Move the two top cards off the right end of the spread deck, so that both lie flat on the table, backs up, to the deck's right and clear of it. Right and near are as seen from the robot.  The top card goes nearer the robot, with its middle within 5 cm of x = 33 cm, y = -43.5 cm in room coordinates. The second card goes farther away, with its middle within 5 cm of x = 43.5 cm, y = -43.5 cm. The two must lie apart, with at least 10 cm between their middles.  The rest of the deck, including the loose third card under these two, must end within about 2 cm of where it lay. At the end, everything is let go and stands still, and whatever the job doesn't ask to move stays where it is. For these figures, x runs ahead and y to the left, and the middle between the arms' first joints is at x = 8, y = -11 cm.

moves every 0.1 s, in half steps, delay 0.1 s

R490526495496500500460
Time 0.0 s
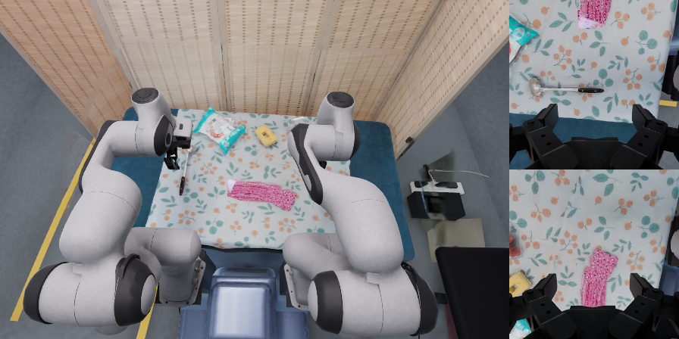C563 R558723374500600501499501400085e556639255 L434723376502600502499502400085e431640256

R481552489494500500460
R473580483490502501460
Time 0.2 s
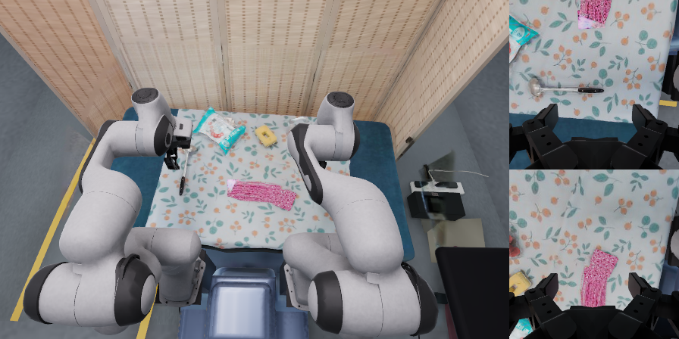C563 R558724374500600501499501400077e556639255 L434723376502600502499502400085e431640256

R465602482488502501460
R461608482486504501460
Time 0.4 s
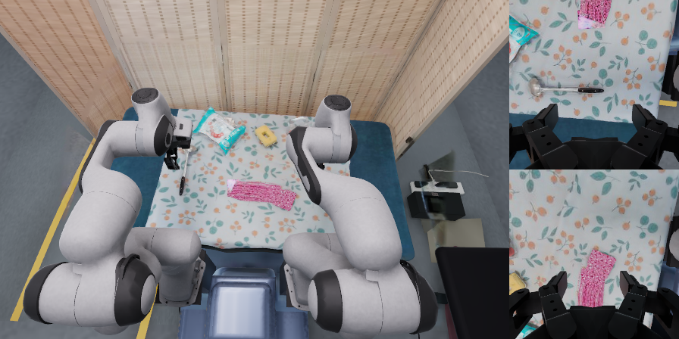C563 R557728373501600499499499400057e556639256 L434723376502600502499502400085e431640256

R461610484486504503460
R461610486486504503460
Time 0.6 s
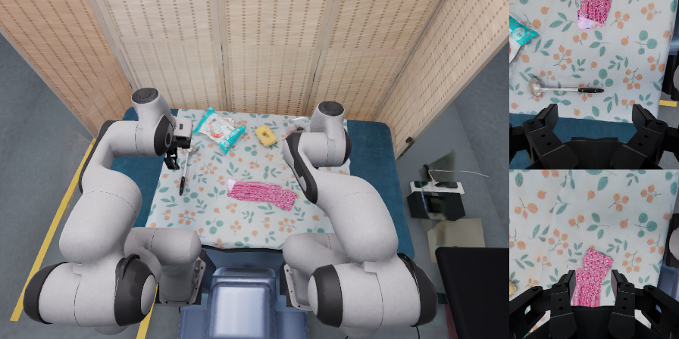C563 R555735371501600496499496400038e556637259 L434723376502600502499502400085e431640256

R463608486486504503467
R467608486486506503477
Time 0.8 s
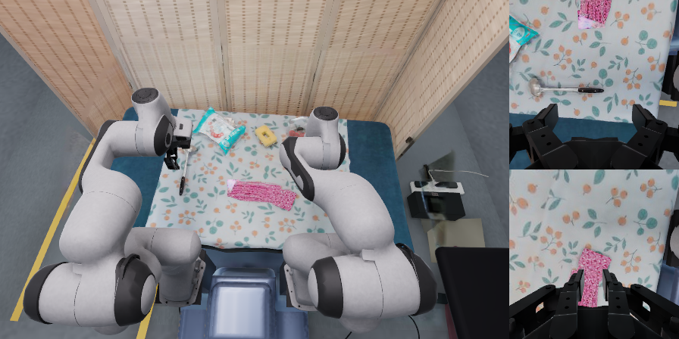C563 R553742370501600493499493400018e556636263 L434723376502600502499502400085e431640256

R467610488486506501487
R469608488486506501500
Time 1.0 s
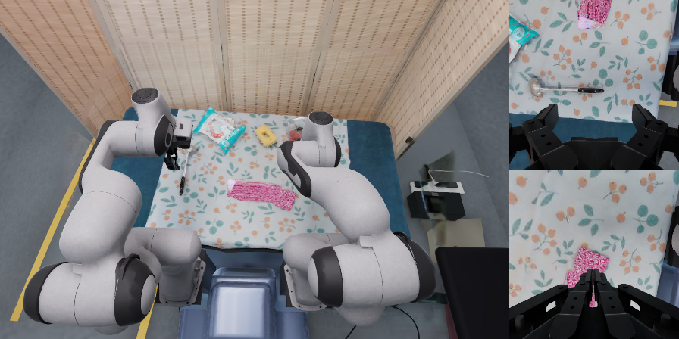C563 R551749369500599490499490401002e556634268 L434723376502600502499502400085e431640256

R471610490484506501500
R473612489484506503500
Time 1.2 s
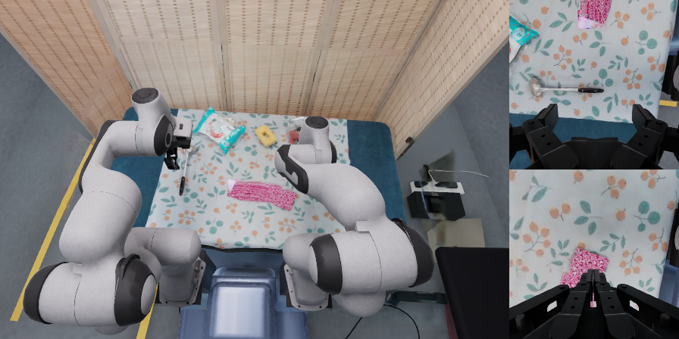C563 R550756368501599487498487401001e555633274 L434723376502600502499502400085e431640256

R475612491484506503500
R477614491484506503499
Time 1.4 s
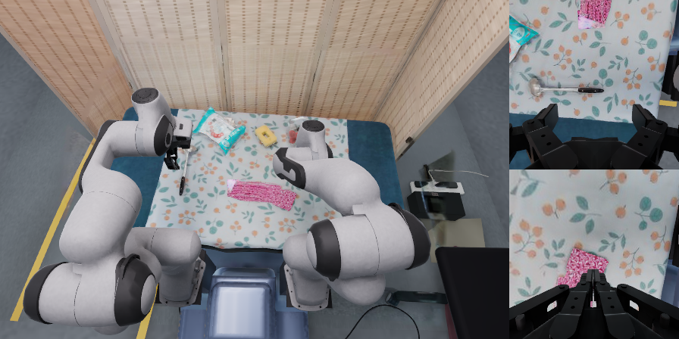C563 R549763368500599484498484401001e555631281 L434723376502600502499502400085e431640256

R480608493486504501499
R480596495488504501499
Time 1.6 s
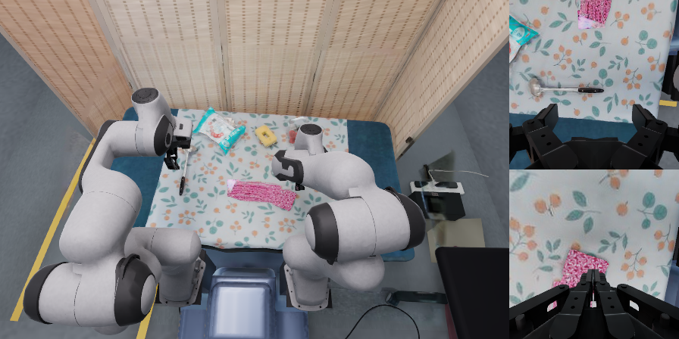C563 R548770367500598481498481402001e555631289 L434723376502600502499502400085e431640256

R482582497488504501499
R482560501492504500499
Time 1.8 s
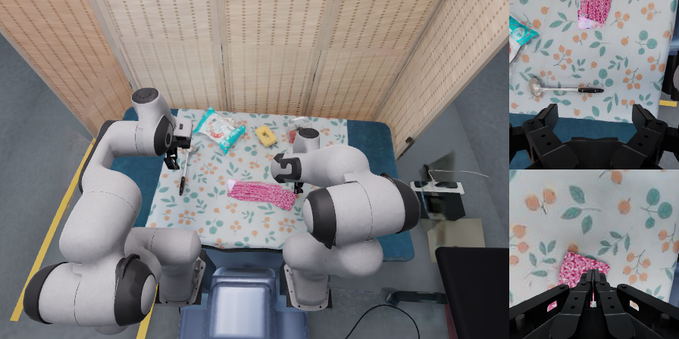C563 R547776366500598478498478402001e555631297 L434723376502600502499502400085e431640256

R484550505492504500499
R486542505494504500499
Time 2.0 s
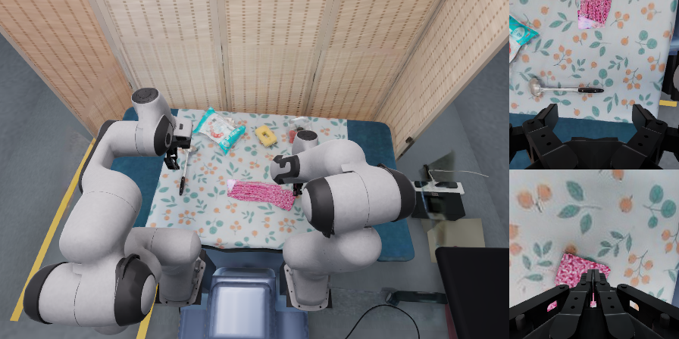C563 R547780366500597476498476403001e554631302 L434723376502600502499502400085e431640256

R486540505494504500499
R488538505496504500499
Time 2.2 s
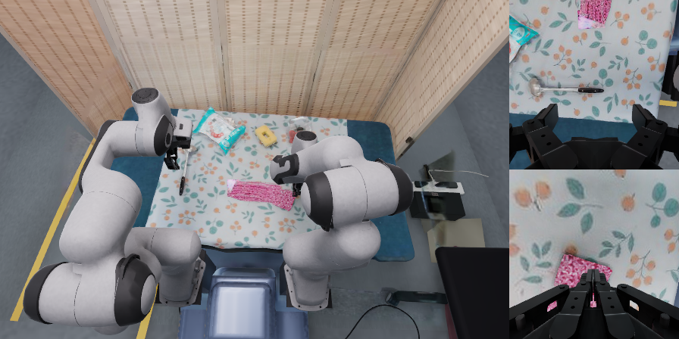C563 R547782366500597475497475403001e554632306 L434723376502600502499502400085e431640256

R488536503496504500499
R488534503496504500499
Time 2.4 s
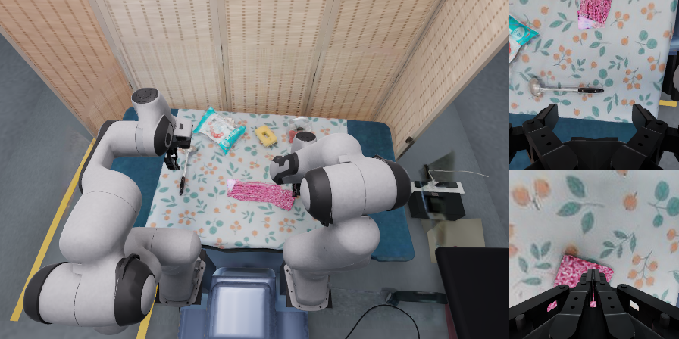C563 R547784366500597474497474403001e554632308 L434723376502600502499502400085e431640256

R488534503496504500499
R490530503
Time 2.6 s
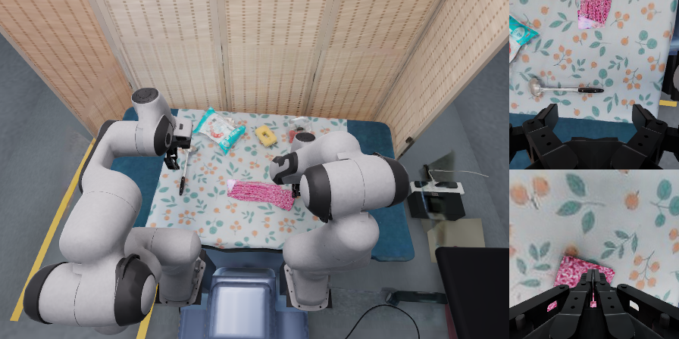C563 R547786366499597474497474404001e554633310 L434723376502600502499502400085e431640256

R490524503
R490520503
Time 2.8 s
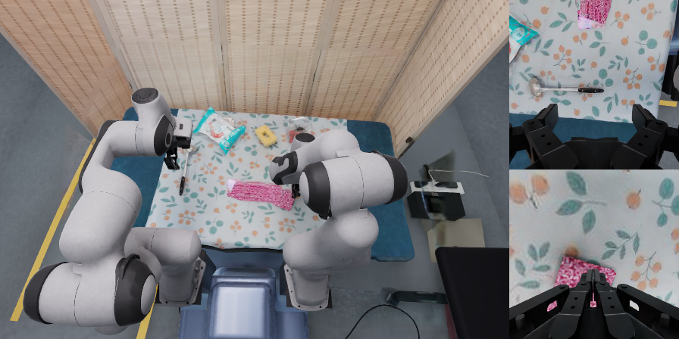C563 R546787366499596473497473404001e554633312 L434723376502600502499502400085e431640256

R490516503
R490512503
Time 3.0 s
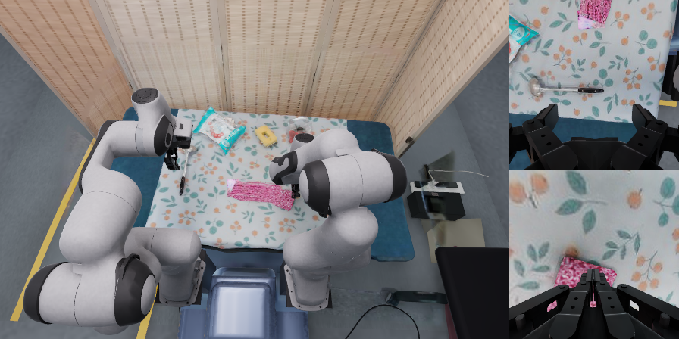C563 R546788366499596473497473404001e554634313 L434723376502600502499502400085e431640256

R492510500
R492508500
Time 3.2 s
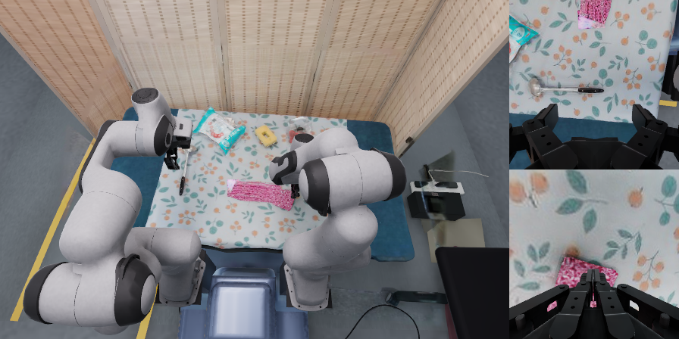C563 R546788366499596473496473404001e554634314 L434723376502600502499502400085e431640256

R494506500
hold
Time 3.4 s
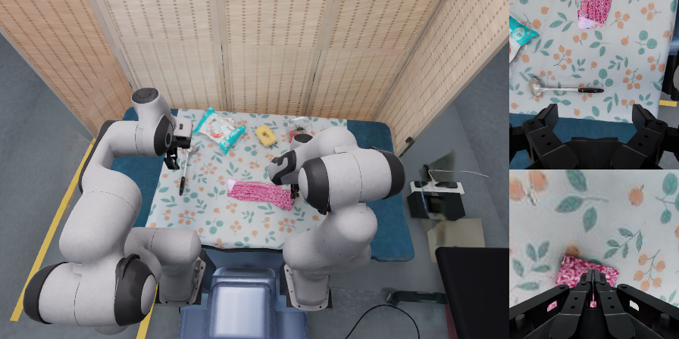C563 R546789366499596473496473404001e554634315 L434723376502600502499502400085e431640256

hold
hold
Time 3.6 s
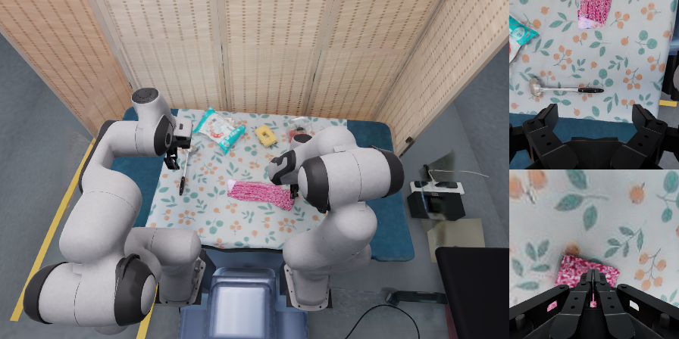C563 R545790366499596473496472404001e554634315 L434723376502600502499502400085e431640256

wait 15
R500502496
R496506492
R495510490
R495514490
R496520492
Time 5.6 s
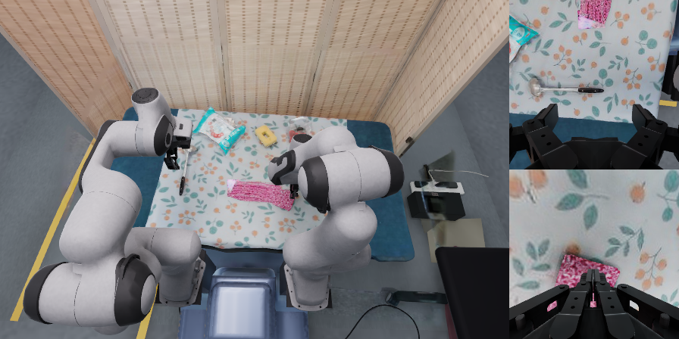C563 R545790366499596473496473404001e554634315 L434723376502600502499502400085e431640256

R498524492
R498528494
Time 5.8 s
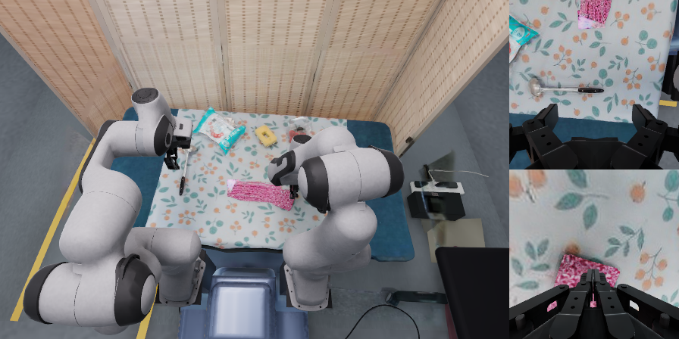C563 R545790366499596473496473404001e554634316 L434723376502600502499502400085e431640256

R498532494
R498534494
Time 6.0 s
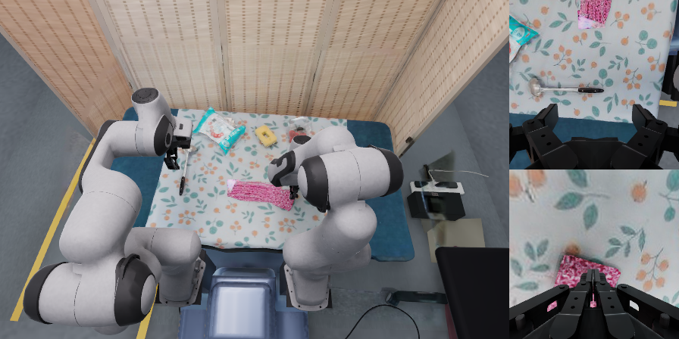C563 R545791366499596474496474404001e554635316 L434723376502600502499502400085e431640256

R498534494
R498534496
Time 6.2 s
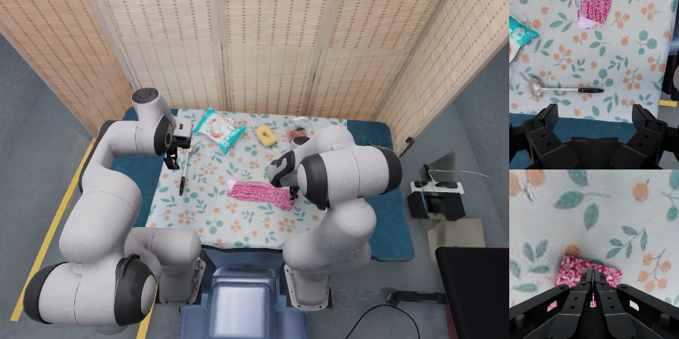C563 R545792366499596474496474404001e554635318 L434723376502600502499502400085e431640256

R498534496
R498534498
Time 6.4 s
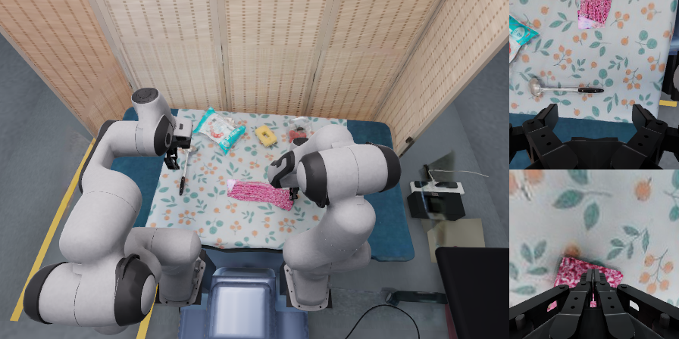C563 R545794366499596474496474404001e554636319 L434723376502600502499502400085e431640256

R498534498
R498534498
